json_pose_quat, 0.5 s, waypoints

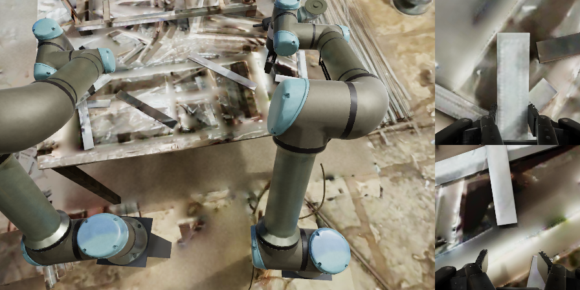R 708 -177 86, -1 0 -100, -96 29 1, 64. L 554 541 69, -1 0 -100, -64 -77 0, 40. Camera -47 -3 1017, 38 2 -92, 6 -100 1
{"right": {"position": [0.708, -0.177, 0.086], "rotation": [0.003, 0.597, -0.802, -0.002], "gripper": 0.064}, "left": {"position": [0.554, 0.541, 0.069], "rotation": [0.000, -0.940, 0.342, 0.003], "gripper": 0.040}}

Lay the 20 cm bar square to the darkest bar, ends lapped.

{"right": {"position": [0.690, -0.321, 0.087], "rotation": [0.002, 0.652, -0.758, -0.001]}, "left": {"position": [0.644, 0.420, 0.056], "rotation": [0.002, -0.970, 0.241, 0.000], "gripper": 0.000}}
